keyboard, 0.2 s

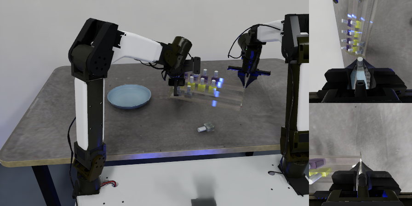R 390 502 932, 7 98 18, 92 0 -38, 4. L 93 431 853, 23 69 69, -8 72 -69, 15. Camera 581, 0 53 85, 100 1 0

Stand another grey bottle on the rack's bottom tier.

R> x4 L> d12 r1 w8 q5 l6 x15
